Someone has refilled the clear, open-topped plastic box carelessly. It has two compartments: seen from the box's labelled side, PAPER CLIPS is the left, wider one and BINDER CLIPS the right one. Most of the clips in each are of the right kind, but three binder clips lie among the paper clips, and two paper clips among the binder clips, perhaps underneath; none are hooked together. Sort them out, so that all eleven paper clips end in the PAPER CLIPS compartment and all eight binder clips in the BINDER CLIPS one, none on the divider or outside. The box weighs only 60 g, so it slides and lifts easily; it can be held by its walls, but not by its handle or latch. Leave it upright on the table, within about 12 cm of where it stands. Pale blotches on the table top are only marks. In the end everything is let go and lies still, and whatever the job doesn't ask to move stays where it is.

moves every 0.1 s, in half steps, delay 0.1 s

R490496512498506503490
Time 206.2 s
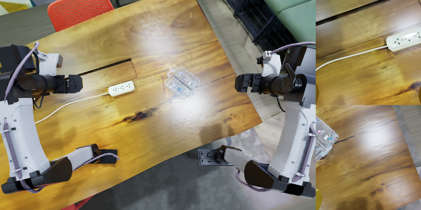C573 R594632316502587550600497501094 L415633318502589546600499498094

R477492525497514508490
R462496545492524512478
R455498556490534515483
R468498546494532513492
R467502545495536511481
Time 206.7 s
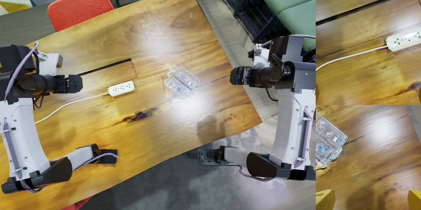C573 R585635324499591542600505492068 L415633318502589546600499498094

R458500544496538510481
R452500545495536508491
R450508544495540508480
R448512545497542505480
R442512543497542505490
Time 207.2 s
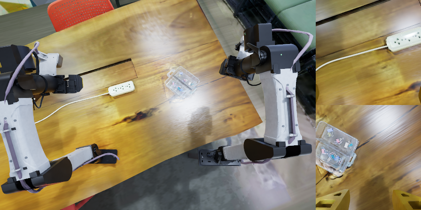C573 R573639332500594535596509474031 L415633318502589546600499498094

R438514541498542503490
R438514539499542502491
R444512533502538501500
R443512530503538499500
R440514528503538499500
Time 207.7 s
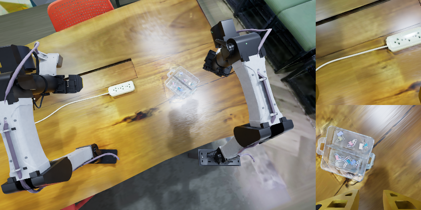C573 R559645338505596529589509456021 L415633318502589546600499498094

R454508523506530499500
R458510521507528497500
R463506517508526498500
R466504516508522498500
R470506514507520497500
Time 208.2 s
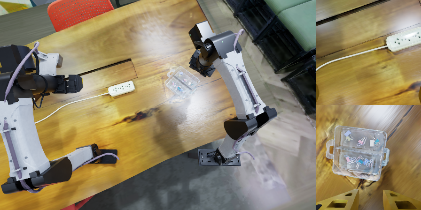C573 R547649340508596527583508444021 L415633318502589546600499498094

R475504517508520495500
R479502515508516495500
R486500515507514497500
R493500515505510496500
R496502514505508496500
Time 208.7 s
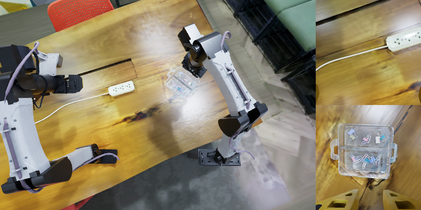C573 R543651342511596526578508438021 L415633318502589546600499498094

R496508514506506494500
R494510513506504494500
R495514516504502493500
R498514511502502494500
R501512510502502494500
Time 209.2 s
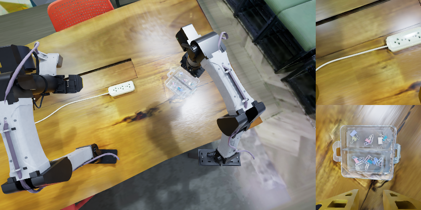C573 R542652343511596527577509437021 L415633318502589546600499498094

R502510508502502494500
R500508507502502494500
R500508507502502494500
R502508508502502494500
R502508508502502494500
R502506508502502494500
R502506508502502494500
R502506508503502495500
R502504508503502495500
R503502507503502495500
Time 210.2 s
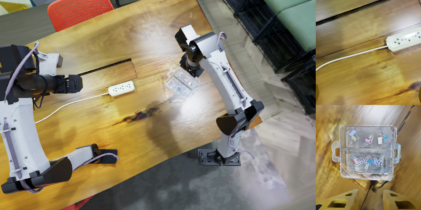C573 R542653343512596526577508437021 L415633318502589546600499498094

R503502507503502495500
R503502507503502495500
R503502507503502495500
R503502507503502495500
R503502507503502495500
R501502506
R500504504
R500504504
R499504502
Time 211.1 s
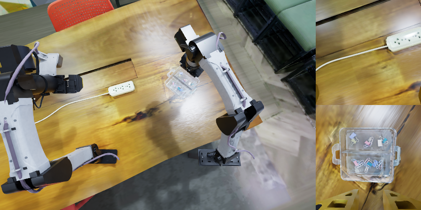C573 R542653343514595528577508436021 L415633318502589546600499498094

R499504502
R499504502
R502524508493504503500
R505542518487508509500
R506568525481510514500
R508584529477512518500
R509572520478510517500
R501568524478510519500
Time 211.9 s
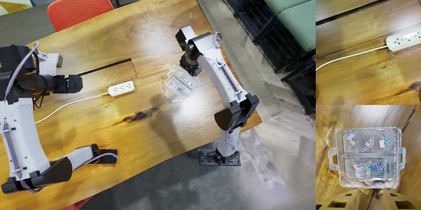C573 R543665348511598519573505432021 L415633318502589546600499498094

R496568533481512523500
R496556533485512524500
R497554534485512524500
R496552536485512524500
R496542533489510521500
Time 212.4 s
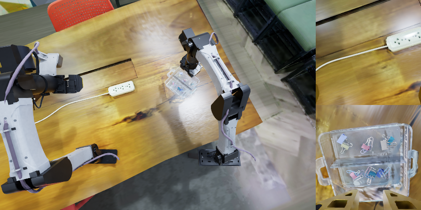C573 R544679354503600506568502426021 L415633318502589546600499498094

R498550525483510523500
R499544521483510523500
R498530518485510519500
R498528511490506515500
R495524508495504511500
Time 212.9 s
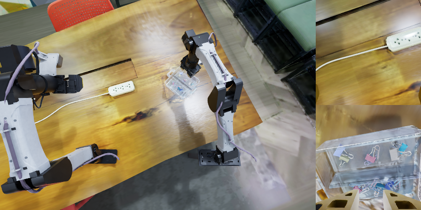C573 R544690357496600495563498423021 L415633318502589546600499498094

R498522503496502510500
R501528498496502507500
R504530498494500506500
R504518498494500506500
R500514500497500505500
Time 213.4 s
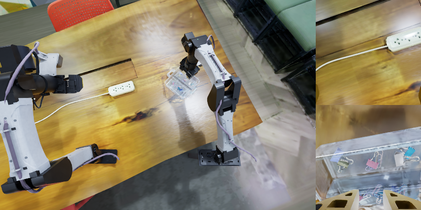C573 R544693357495600495563499423021 L415633318502589546600499498094

R497518501498500503500
R496522500497500501500
R494522498497500498500
R498520499
R500516500
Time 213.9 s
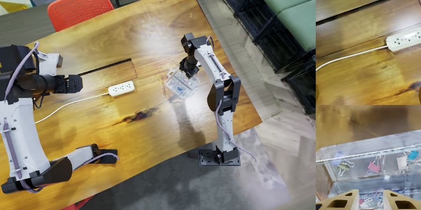C573 R544696358495600495563499423021 L415633318502589546600499498094

R498512499
R498510499
R498510499
R498508499
R498508499
R498506499
R498504499
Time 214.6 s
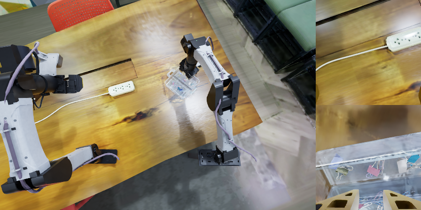C573 R544696358496600494563498422021 L415633318502589546600499498094

R498504499
R498504499
R498504499
R498504499
R498504499
R498504499
R498504499
R498504499
R498504499
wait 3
R495496497504500500506
R492492495509500501506
R496514488503500499500
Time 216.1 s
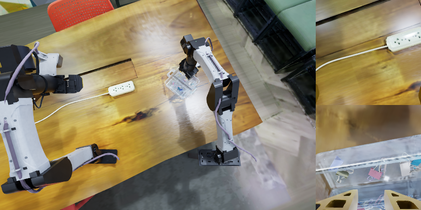C573 R543701357496600494563498423026 L415633318502589546600499498094

R499520490501502498500
R504510498
R506504499
R503498499
R502494504
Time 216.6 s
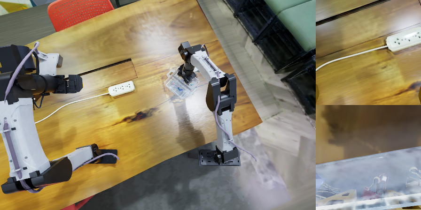C573 R543708356497600493563496422026 L415633318502589546600499498094

R501498503
R501502503
hold
R501504503
R502506501
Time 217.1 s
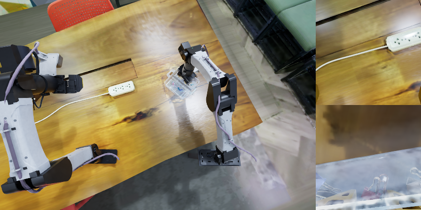C573 R543708356497600493563497422027 L415633318502589546600499498094

R502506501
R503508499500500500495
R503510499500500500495
R503512499498500499492
R503512499498500499492
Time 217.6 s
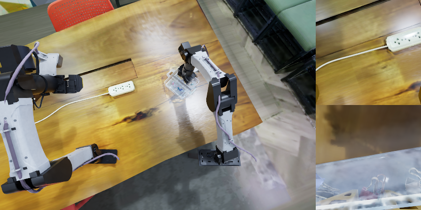C573 R543708356497600494563497422021 L415633318502589546600499498094

R503514499498500499492
R504514498497500501492
R505516496496500500493
R506518494496500500494
R501478510506500502494
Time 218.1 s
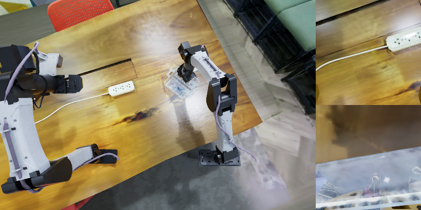C573 R543707356496600495563498422014 L415633318502589546600499498094

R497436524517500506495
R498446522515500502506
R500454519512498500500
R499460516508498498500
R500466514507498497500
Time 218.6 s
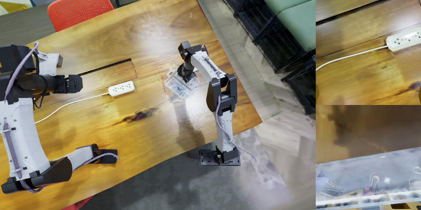C573 R543706357497600496563499422014 L415633318502589546600499498094

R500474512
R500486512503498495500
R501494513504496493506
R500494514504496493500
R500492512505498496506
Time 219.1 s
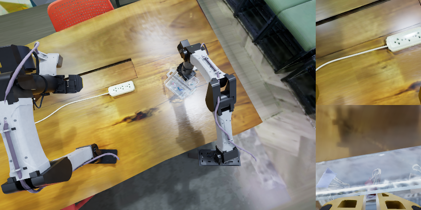C573 R543706358500600496564497423006 L415633318502589546600499498094

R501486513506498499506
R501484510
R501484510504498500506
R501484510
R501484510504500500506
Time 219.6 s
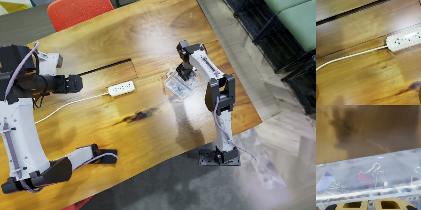C573 R542706358500600496564497423000 L415633318502589546600499498094

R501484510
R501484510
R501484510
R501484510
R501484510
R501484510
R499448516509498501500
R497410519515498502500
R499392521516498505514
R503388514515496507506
